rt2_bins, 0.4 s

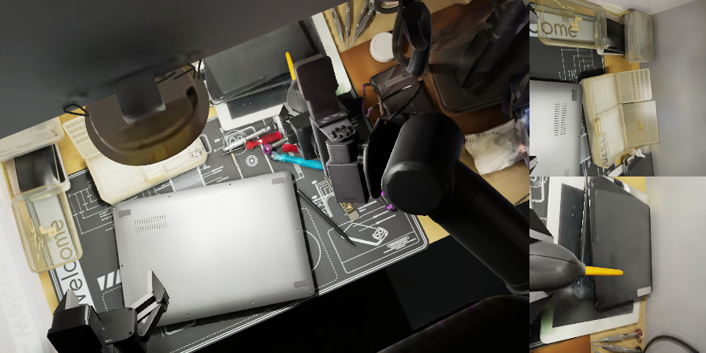R 406 -135 69, 67 -4 -75, -2 -100 3, 43. L 262 225 109, 81 -13 -57, -16 -99 0, 107. Camera 170 29 841, 19 -8 -98, -38 -93 0

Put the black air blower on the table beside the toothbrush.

0 95 128 137 118 126 143 178 128 128 128 128 128 128 0
